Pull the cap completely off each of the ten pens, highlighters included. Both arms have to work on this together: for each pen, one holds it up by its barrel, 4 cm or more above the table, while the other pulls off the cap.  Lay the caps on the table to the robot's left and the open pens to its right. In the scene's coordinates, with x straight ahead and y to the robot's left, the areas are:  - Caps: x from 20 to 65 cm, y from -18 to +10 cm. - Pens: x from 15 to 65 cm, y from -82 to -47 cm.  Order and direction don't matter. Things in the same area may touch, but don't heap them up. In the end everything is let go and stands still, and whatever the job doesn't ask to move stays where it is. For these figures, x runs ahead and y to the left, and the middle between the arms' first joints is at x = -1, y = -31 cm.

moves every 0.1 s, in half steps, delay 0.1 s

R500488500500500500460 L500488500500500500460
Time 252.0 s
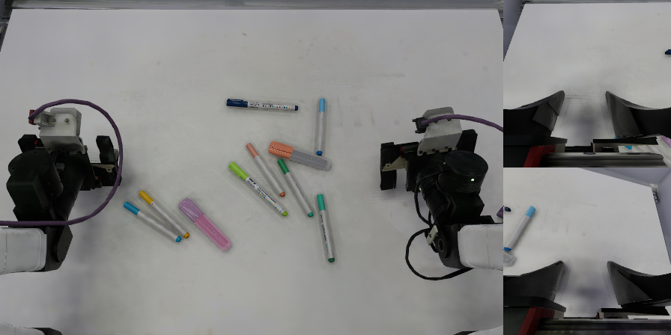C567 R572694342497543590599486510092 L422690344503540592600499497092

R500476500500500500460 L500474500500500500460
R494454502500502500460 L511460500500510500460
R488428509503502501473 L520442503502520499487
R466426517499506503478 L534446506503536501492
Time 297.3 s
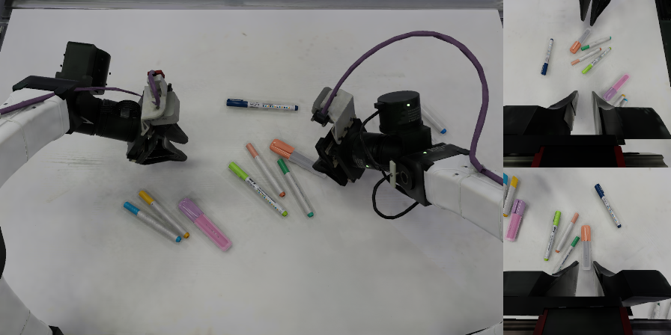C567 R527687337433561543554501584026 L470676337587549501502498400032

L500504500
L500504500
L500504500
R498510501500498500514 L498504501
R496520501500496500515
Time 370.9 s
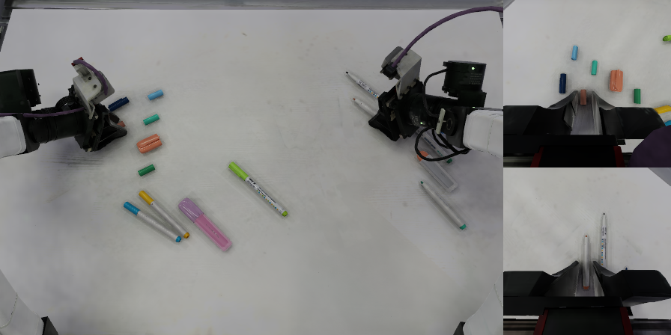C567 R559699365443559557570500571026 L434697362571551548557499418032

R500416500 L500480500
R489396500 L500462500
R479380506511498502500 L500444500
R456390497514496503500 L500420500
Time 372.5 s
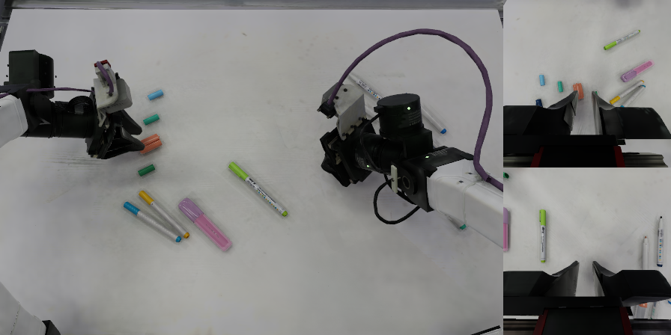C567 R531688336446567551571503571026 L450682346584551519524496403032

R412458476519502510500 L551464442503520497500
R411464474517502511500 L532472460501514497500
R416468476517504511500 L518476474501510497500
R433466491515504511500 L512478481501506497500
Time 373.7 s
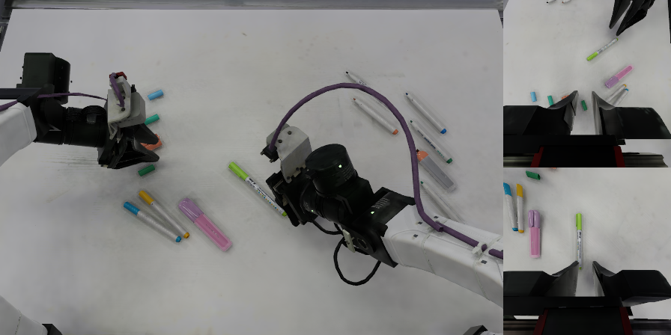C567 R511689321448566554572500570026 L458676338587549511513499401032

R456484504511498511500 L498504501
R458486503510498509500 L498504501
R462482506511498511500 L498504501
R466480511509498512500 L498504501
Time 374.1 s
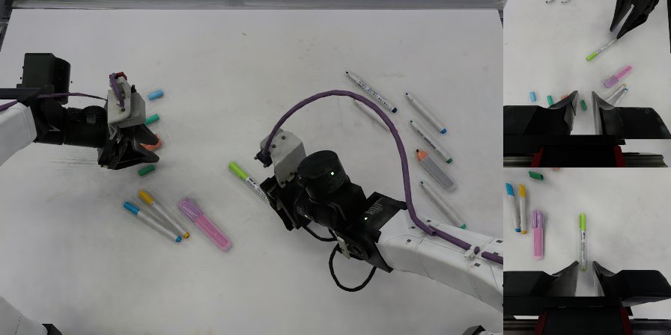C567 R509690320448566554572500569026 L458676338587549511513498401032

R469478514509496512500 L499504503
R469478514509496512500 L498504501
R469478514509496512500 L498504501
R469476514509496512500
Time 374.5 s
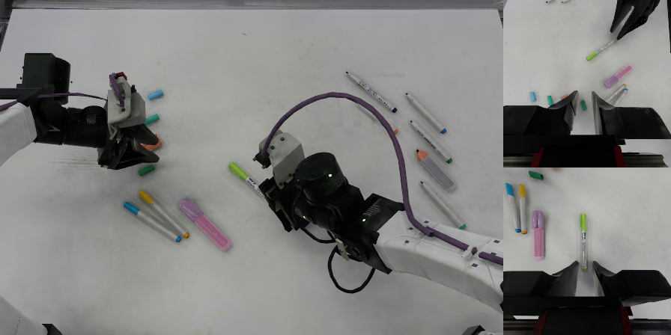C567 R508691319448566555572500569026 L458676337587549511513498401032

R471476513508496510500
R476478509507496508500
R479480508507496506500
R486482508504498505500
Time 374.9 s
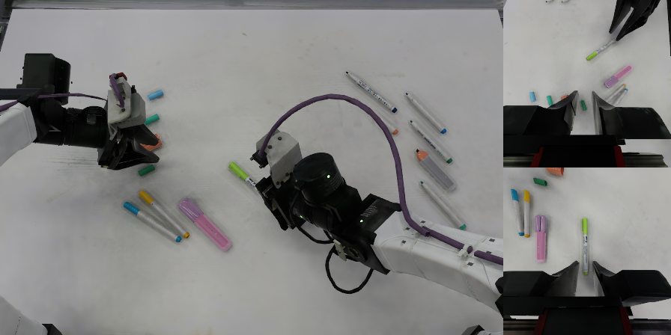C567 R506690320446563556572500570026 L458676337587549511513498401032

R490486508
R494490507
R499496503
hold
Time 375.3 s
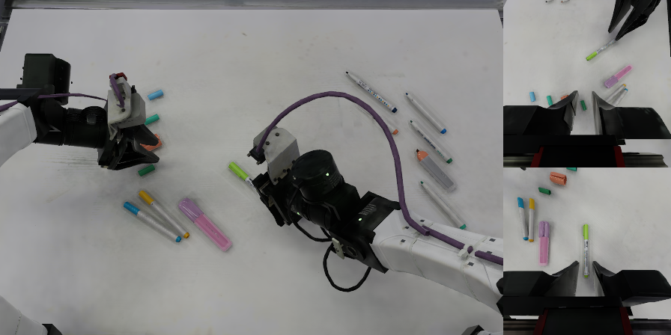C567 R505687322445561557572500570026 L458676337587549511513498401032

R503504497
R503504497
R503504497
R504504499
R504504499
R504504499
R504504499
R504504499
R504504499
R500512500
R497520503500498500500
R494534507
R491536510
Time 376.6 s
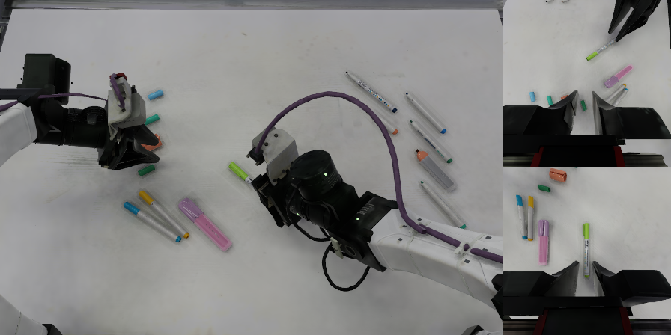C567 R504690321445563555571500570026 L458677337587549511513498401032

R489530511505496502500
R493524509506496504500
R496518506506496504500
R499518503505498502500
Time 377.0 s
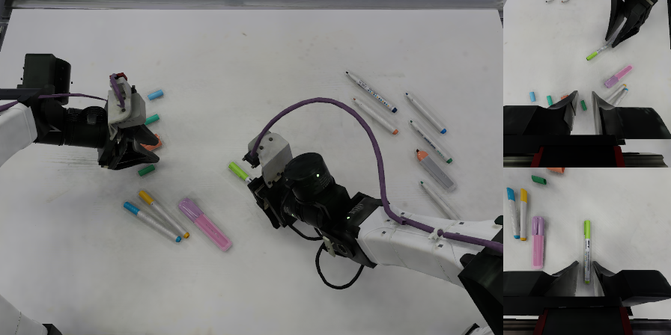C567 R503695322445563554571501571026 L458677337587549511513498401032

R504520500
R506520500
R507522497
R507522497
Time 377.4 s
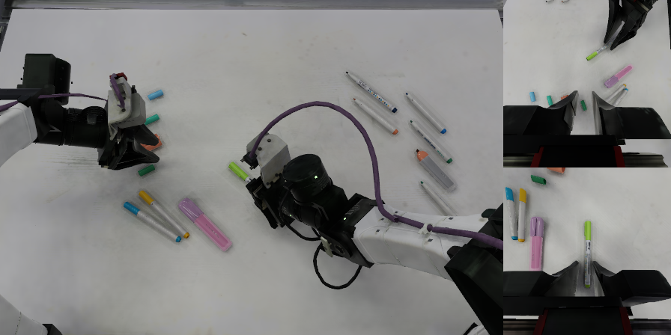C567 R502697323444562554570502571026 L458677337587549511513498401032

R507520497
R507516497
R507508497
R509508496
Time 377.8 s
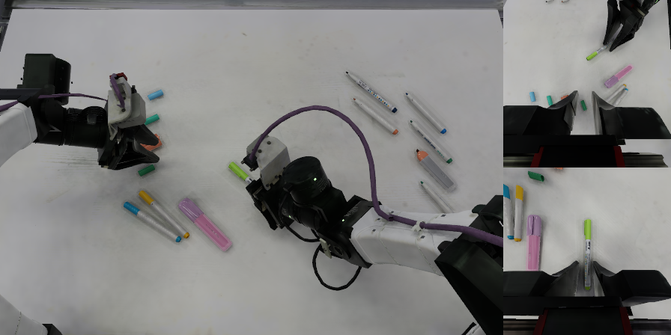C567 R502699323444562554570502571026 L458677337587549511513498401032

R509508496
R509508496
R507506497
R507506497
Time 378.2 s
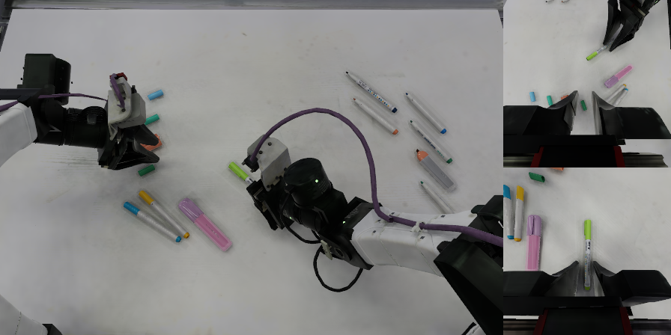C567 R502699323443561555570501571026 L458677337587549511513498401032

R507506497
R507506497
R507506495
R505506496
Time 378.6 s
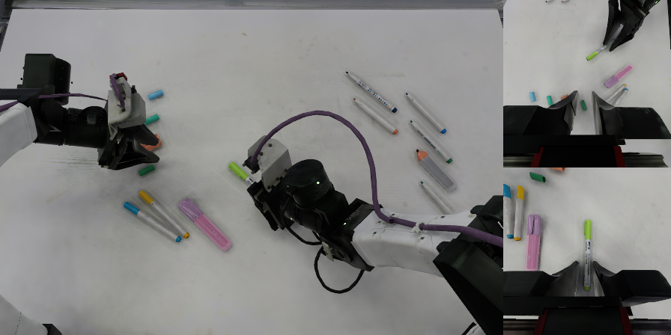C567 R502699323443560556570500572026 L458677337587549511513498401032

R505506496
R505506496
R505506496
R505506496
R505506496
R505506496
R505506496
R505506496497500499474 L500500500501500502510
R505506496497500499475 L500500500501500502510
R502506495497500499483 L500500500501500502508
R499506492497498499491
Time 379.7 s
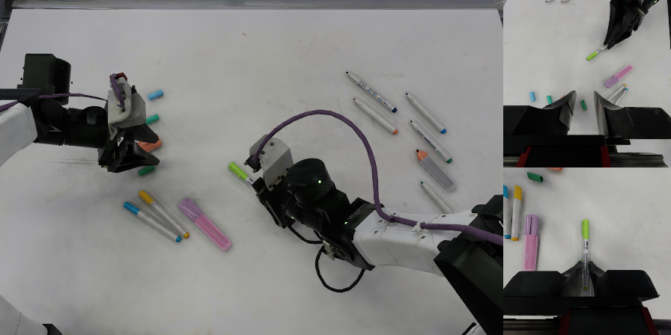C567 R503699323443560556570500571010 L458677337587549511513498401041

R499506492497498499491
R500506494497498499491
R500506494
R500490494
R500476494
R502448493
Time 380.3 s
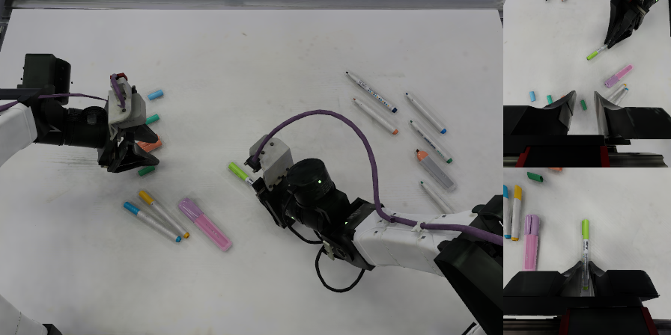C567 R503699323443561556570500571010 L457677338586549511513498401042

R499420498
R492398507
R481376522509498507491
R474380540514484514491 L513498499500502500500
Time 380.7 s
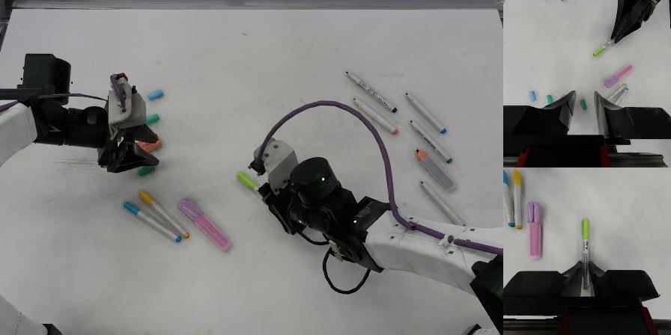C567 R507696318447568551570500572010 L457677338586550511514498401042

R475394546515472516491 L523496500
R481418550515458516491 L549496499500506500500
R481430552516448515491 L568496498499508498500
R476432554519438516491 L580494497499508498500
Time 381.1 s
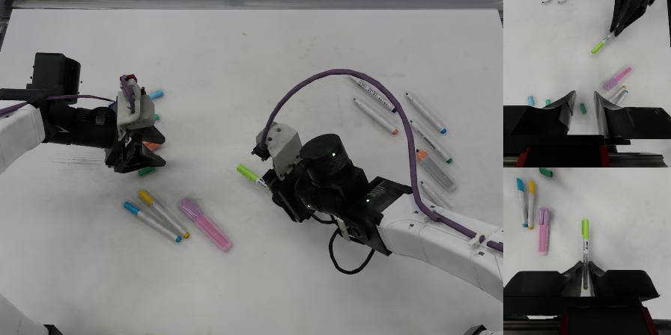C567 R509688321442569544563504578010 L462677337586550508510499401042

R473438553519434516491 L585494500499508498500
R474444549517430517491 L584496502498506501500
R475444546519430516491 L583496505500504500500
R480446548519430516491 L581498510500504500500
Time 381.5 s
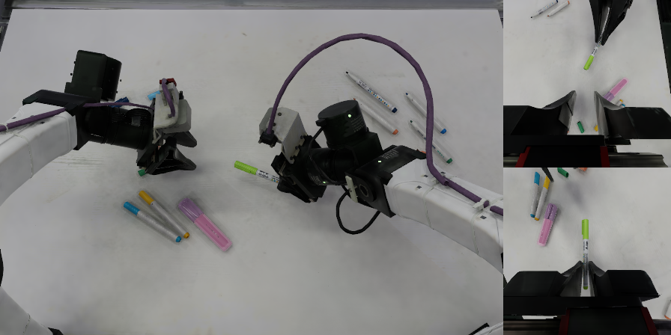C567 R510686325431568526541507591010 L476676334587550501502499400042

R484448549519434516491 L575498516
R487450544516446515491 L559498520500500500500
R488456535516456515491 L549496526
R485458527516466513491 L543492529504496499500
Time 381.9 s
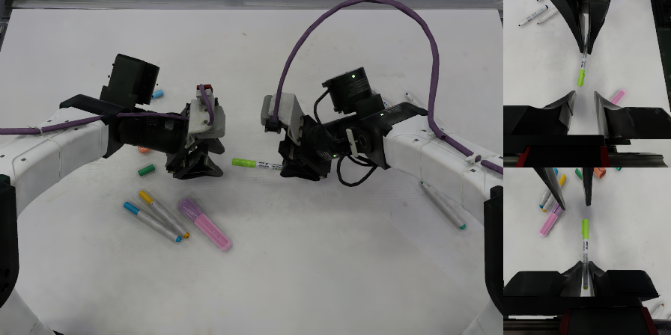C567 R511684331425566508516507598010 L487678332586551497498497400042

R485458529516472513491 L538496526503496497500
R485458534516478513491 L535496523503496497500
R486458537516482515491 L531494525505496496500
R485460534516488515491 L523490526506496498500
